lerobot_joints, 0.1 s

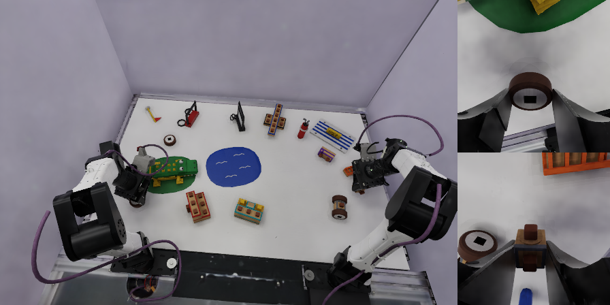R joints -25 104 69 -44 -12 -40, 316 -431 59, 26 11 -96, 26 -96 -4, 31. L joints 24 81 44 -47 13 42, 200 380 50, 18 -16 -97, -32 -94 10, 51. Camera -135 50 882, 56 2 -83, 7 -100 3
{"right_j1.pos": -25.0, "right_j2.pos": 103.7, "right_j3.pos": 69.4, "right_j4.pos": -44.0, "right_j5.pos": -12.0, "right_j6.pos": -39.8, "right_grip.pos": 34, "left_j1.pos": 23.5, "left_j2.pos": 80.9, "left_j3.pos": 44.4, "left_j4.pos": -46.9, "left_j5.pos": 13.2, "left_j6.pos": 41.8, "left_grip.pos": 56}

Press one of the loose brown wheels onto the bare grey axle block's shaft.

{"right_j1.pos": -19.9, "right_j2.pos": 101.2, "right_j3.pos": 70.3, "right_j4.pos": -44.5, "right_j5.pos": -14.7, "right_j6.pos": -26.5, "right_grip.pos": 0, "left_j1.pos": 19.8, "left_j2.pos": 78.2, "left_j3.pos": 47.3, "left_j4.pos": -48.3, "left_j5.pos": 20.6, "left_j6.pos": 34.7, "left_grip.pos": 12}
